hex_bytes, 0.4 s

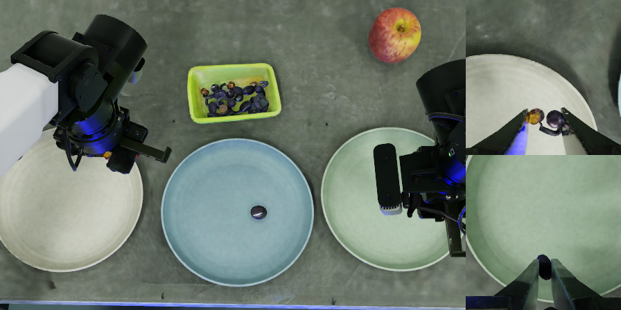R 245 784 224, 0 100 -1, -2 1 100, 8. L -145 789 282, 2 100 2, 93 -1 -37, 22. Camera 866, 1 94 34, 100 -1 0

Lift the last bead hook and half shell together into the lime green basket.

8008008007FA803800FFFCA8BBA8AC7AA961753DEC
